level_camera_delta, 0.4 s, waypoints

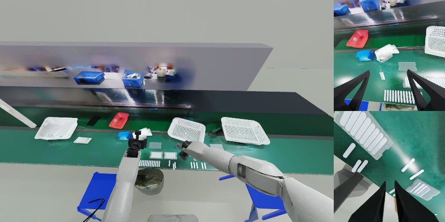R 150 951 383, -2 100 2, 71 0 70, 21. L -222 763 446, -7 61 79, 99 12 -1, 90. Base. Camera 1014, 0 70 71, 100 0 0

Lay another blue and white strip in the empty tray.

R452497490499551497501 L500500500500500500499 B500500500
